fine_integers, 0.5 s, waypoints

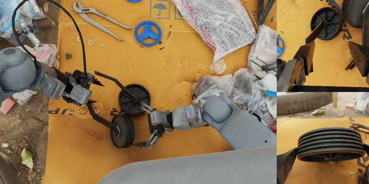R 267 57 75, -3 95 -31, 100 2 -2, 100. L 372 128 166, -3 -57 -82, -78 53 -34, 51. Camera 98 38 1170, 25 -3 -97, -12 -99 0
26737,5747,7479,-14232,-14353,-10150,10047,37250,12796,16562,11696,-24936,7537,5128

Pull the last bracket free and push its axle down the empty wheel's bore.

26736,5747,7478,-14227,-14352,-10151,8702,28817,16746,10344,10234,-25404,13216,5102
